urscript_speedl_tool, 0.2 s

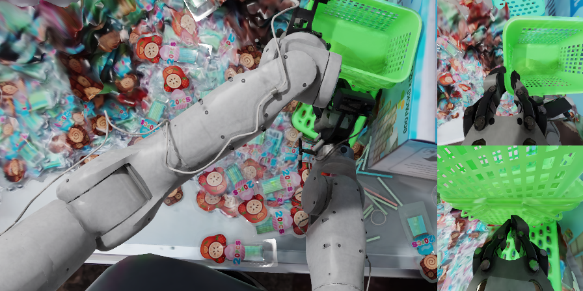R 238 1013 353, 10 13 99, 96 25 -13, 0. L 153 870 390, 18 79 58, 96 -1 -29, 8. Camera 1129, 0 98 21, 100 0 0

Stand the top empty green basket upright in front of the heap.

speedl(in_tool([-0.001, 0.000, 0.008, 0.00, 0.00, 0.00]), a=5) # right
rq_move(255) # right
speedl(in_tool([0.069, -0.016, -0.101, -0.14, -0.05, -0.09]), a=5) # left
rq_move(255) # left
